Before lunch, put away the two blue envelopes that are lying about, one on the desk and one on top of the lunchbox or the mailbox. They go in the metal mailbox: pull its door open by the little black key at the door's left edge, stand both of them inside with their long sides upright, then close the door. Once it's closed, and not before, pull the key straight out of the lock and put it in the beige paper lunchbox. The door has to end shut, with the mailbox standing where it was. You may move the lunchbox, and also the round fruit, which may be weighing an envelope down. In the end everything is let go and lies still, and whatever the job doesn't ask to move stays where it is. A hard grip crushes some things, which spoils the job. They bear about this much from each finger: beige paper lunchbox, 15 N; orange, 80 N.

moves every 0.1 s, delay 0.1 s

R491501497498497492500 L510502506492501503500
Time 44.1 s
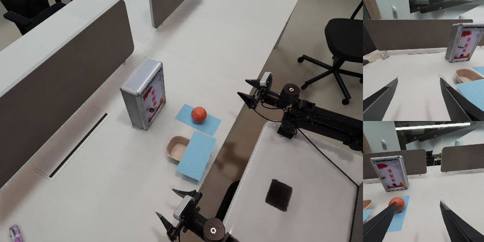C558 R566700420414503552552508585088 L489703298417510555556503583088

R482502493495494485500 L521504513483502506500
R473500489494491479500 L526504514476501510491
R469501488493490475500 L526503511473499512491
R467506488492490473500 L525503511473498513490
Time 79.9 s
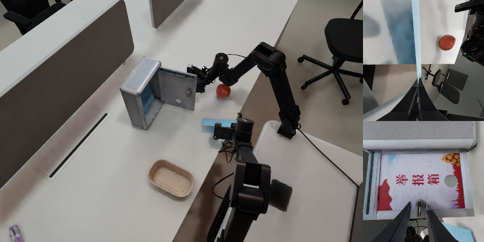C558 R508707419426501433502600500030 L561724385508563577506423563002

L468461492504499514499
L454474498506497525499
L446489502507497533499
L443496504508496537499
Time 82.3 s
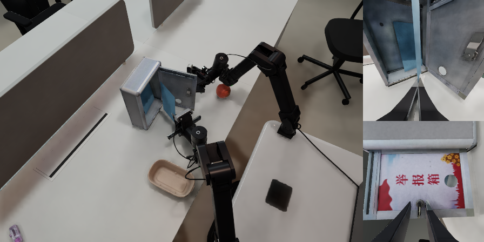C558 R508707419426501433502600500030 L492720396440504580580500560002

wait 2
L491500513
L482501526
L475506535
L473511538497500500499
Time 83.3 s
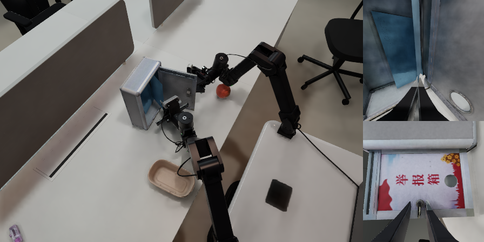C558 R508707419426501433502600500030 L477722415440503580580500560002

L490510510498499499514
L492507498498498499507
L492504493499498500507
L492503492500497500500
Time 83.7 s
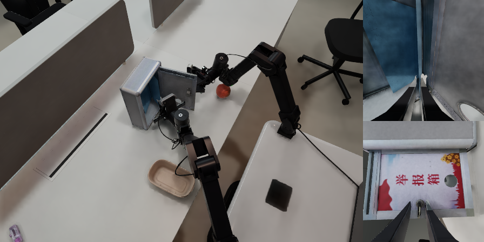C558 R508707419426501433502600500030 L474725417439505579580501561009

L485498488501494500509
L479496483501490500507
L469496482500484500510
L463495483501480500507
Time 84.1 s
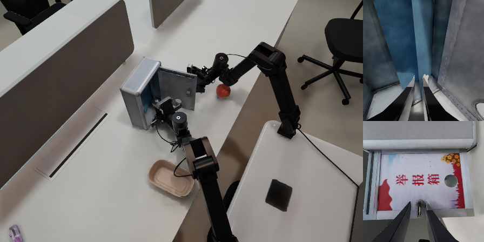C558 R508707419426501433502600500030 L467725412431504572572501569020

L465497490500480500509
L469505494499482499506
L494507488498489498500
L519505480498495499500
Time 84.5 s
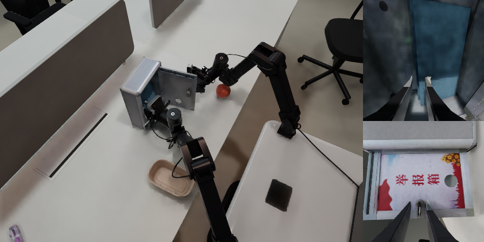C558 R508707419426501433502600500030 L456724408417504556556501583028

L539498474500499499500
L547489470503500498500
L530488472510501485496
L511491476515501473500
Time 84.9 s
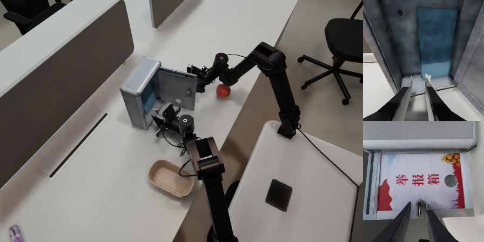C558 R508707419426501433502600500030 L473723398418508557557497582027

L497496480518502464492
L495503482518504460494
L497506483517505458491
L498504484517505458493
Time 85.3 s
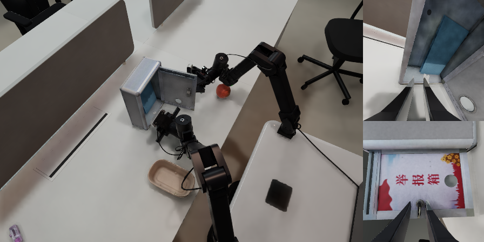C558 R508707419426501433502600500030 L470719389432532566545447572016

L499503484517505458492
L500504483517506458495
L500503484517506459495
L500501485517505460500
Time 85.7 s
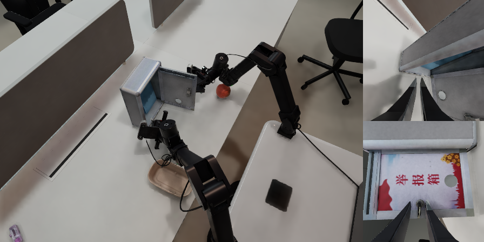C558 R508707419426501433502600500030 L468719383456543579513416553005

L502500487515504465494
L502500489512504470500
L503500494507503482500
L504500499502502492500
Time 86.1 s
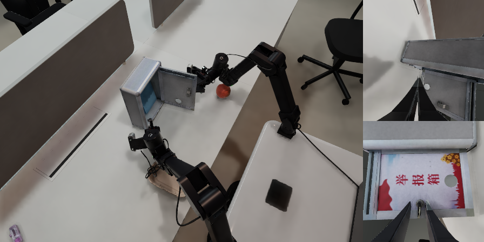C558 R508707419426501433502600500030 L467719379471542586488409540000

L504500501
L502500500
L502499501
L502499501
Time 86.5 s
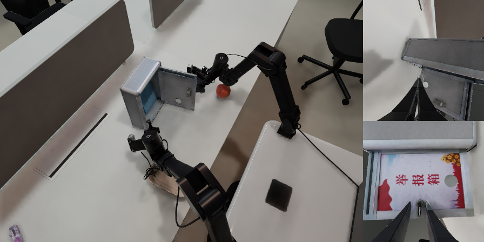C558 R508707419426501433502600500030 L467719378472543586487410541000

hold
hold
hold
R494500488500506500500
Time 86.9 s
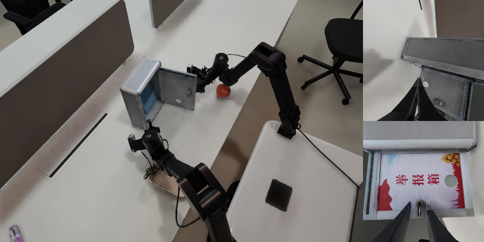C558 R508707419426501433502600500030 L468719379472543586486410541000

R488500475500511500500
R481499466500517500500
R478498465501522501500
R475498469501524501500
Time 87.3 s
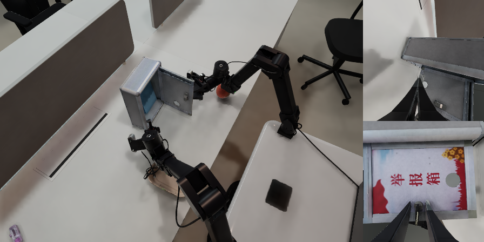C558 R503708407414502449504600498030 L468719379472543586486410541000

R474497474502525501500
R471497479502525501500
R469497482501525501500
R467498487501525500500
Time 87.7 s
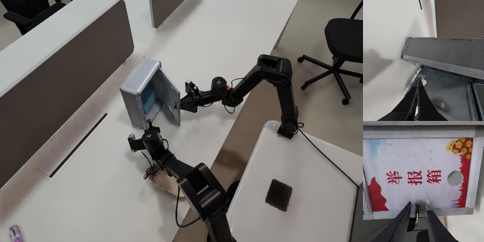C558 R492708396403502477503600499030 L468719379472543586486410541000

R465499491501526500500
R464501496500526500500
R463502499500526499500
R467502503500525499500
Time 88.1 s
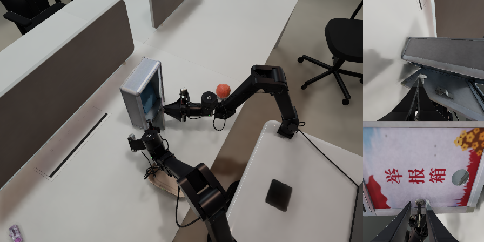C558 R477708393400502509502600499030 L468719379472543586486410541000

R471503506500525499500
R477503508501523499500 L502500509
R482503507501520498500 L504500519
R491503506501512498500 L505503525
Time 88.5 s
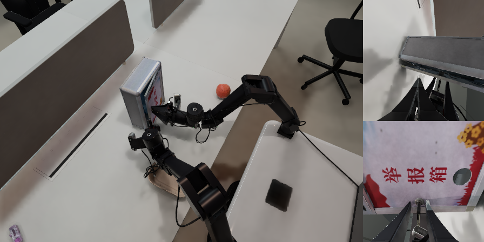C558 R467708394407501537501600499030 L469717383473541587488409539000

R498503504500505498500 L503507524
R500502502 L496507517
L490506510
L486506507
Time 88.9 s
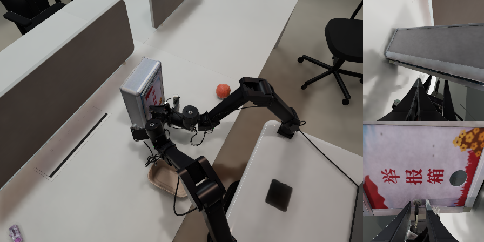C558 R466709395409503542503600499030 L469717390473542587487409540000

L486505507
L490506503
L495506500
L497505499
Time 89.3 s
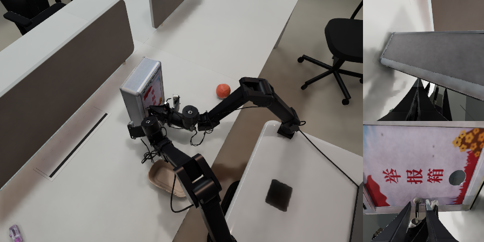C558 R466709395409503542503600499030 L466718392473542587487409540000

L498505499
L498505498
L498504499
L498503499
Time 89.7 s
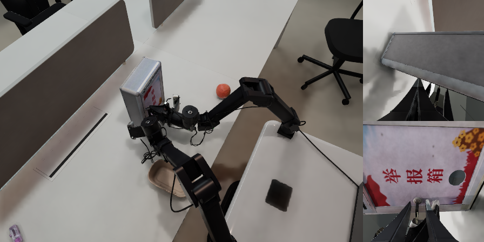C558 R466709395409503542503600499030 L466718392473543586487410540000

L499502499
hold
hold
R500500500500500500470
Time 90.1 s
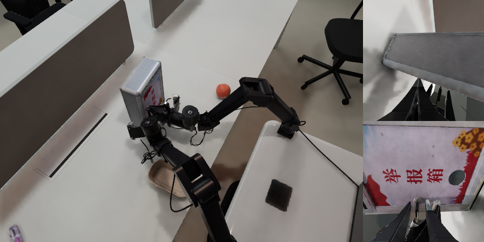C558 R466709395409503542503600499030 L466719392473543586487410541000

R500500500500500500470
R500500500500500500484
R501502500
R501502500
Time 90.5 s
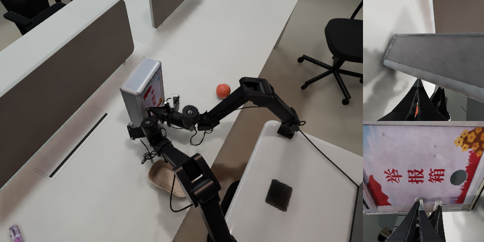C558 R466708395409502542502600499004 L465719392473543586487410541000

R500502500
R507502497
R513502494
R517502492
R517498492
R516489493500501504496
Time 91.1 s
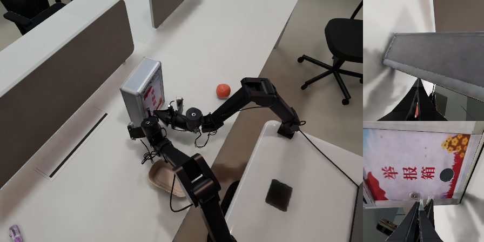C558 R472712392409506541507600499004 L466719392473543586486410541000

R516487493500501504496
R522490490 L498499500
R528491487 L497499501
R532490476497498495496 L498499501
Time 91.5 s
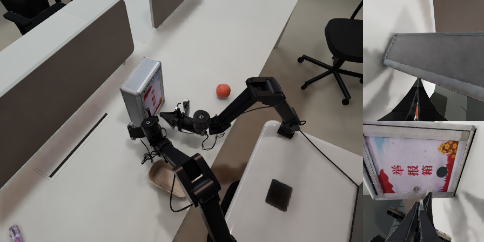C558 R482711387409507540508600499004 L465719392473543586487410541000

R533490468494495487496
R532492461491492481496 L508499491
R532502459491492476496 L517496482
R528510454492491472496 L515488471501499502514
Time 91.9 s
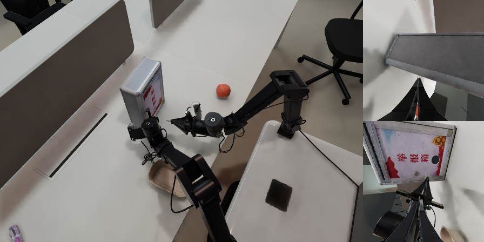C558 R493707374409529531528596493004 L468719388472544585486410542000

R523511450492490472496 L508482465502499504508
R517515445493489471496 L493476450502498508514
R514517442494488470496 L480472436501497511509
R511521438496488470496 L474471429500495515520
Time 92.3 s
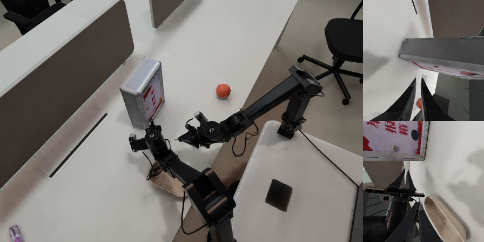C558 R499711353422562514561579492004 L466710369464540584492409540016

R510523437497488469496 L476475428499494516515
R509520443497489472496 L477483428497490518522
R510517452497490475496 L477487428497487519515
R508511475499495485496 L480491440497488517516
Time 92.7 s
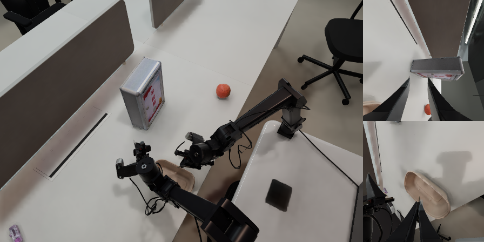C558 R501718329448585500585552501004 L456702339444532577507410542043

R506506492500498494496 L483492452497490515509
L492495477498496509505
R499498500 L498498494499499503500
R498497500
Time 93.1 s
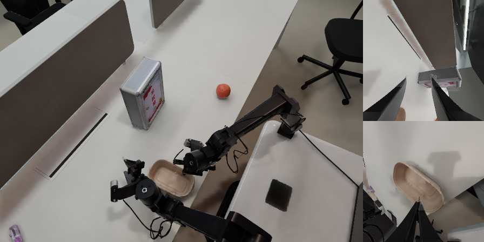C558 R503720327453588500588547503004 L452700327433526570514412546052

R498497500 L502501501
R498497500 L502502502
R499498500 L502502502
R499498500 L502502501
R499498500 L501502501
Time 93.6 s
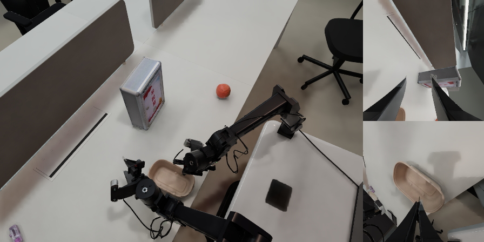C558 R503720327453588500588547502004 L452700327433526570514412546052

hold
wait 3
R496513499
R491525497
R489537496
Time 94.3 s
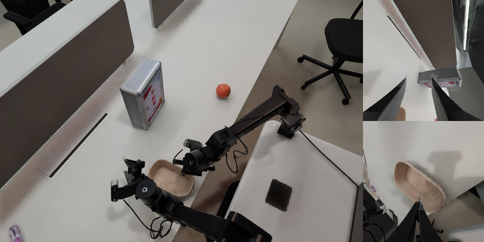C558 R501722326451587499587549502004 L452700327433526570514412546052

R491541497
R494532498
R497525498
R499514499501500500515
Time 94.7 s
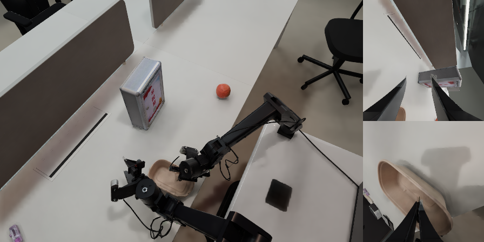C558 R499734326452588500588548502004 L452700327433526570514412546052

R500508500501500499515
R501505500501500499511
R501505500
R502505500
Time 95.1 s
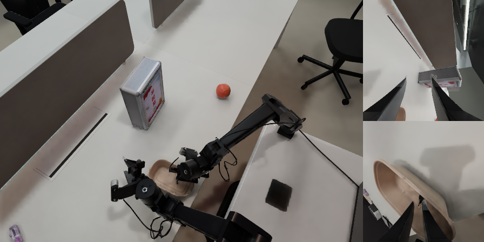C558 R498735326452588500588548502018 L452700327433526570514412546052

R502505500
R502504500
R494505500
R487506500
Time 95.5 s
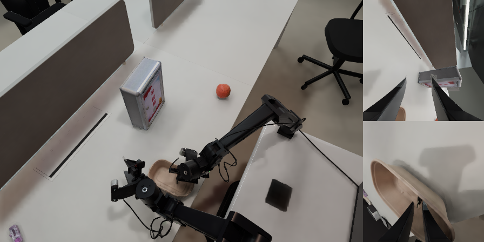C558 R498736325452588500588548502018 L452700327433526570514412546052

R483507501
R483506501
R490494501
R498481501
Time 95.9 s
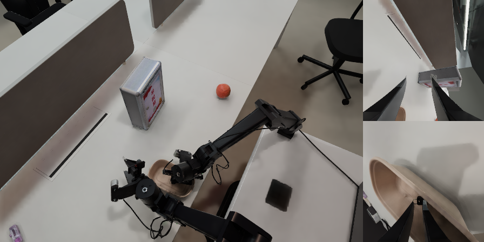C558 R492738326452588502588548502018 L452700327433526570514412546052

R510468501499498500509
R519461503499498500509
R526454503499499500515
R531453504499499500511
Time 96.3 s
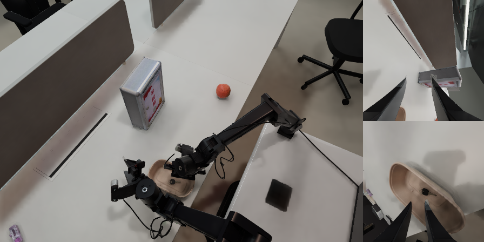C558 R497724327452588501588548503031 L452700327433526570513412546052

R529461506499500499512
R523467506500500499507
R514484504
R507494502
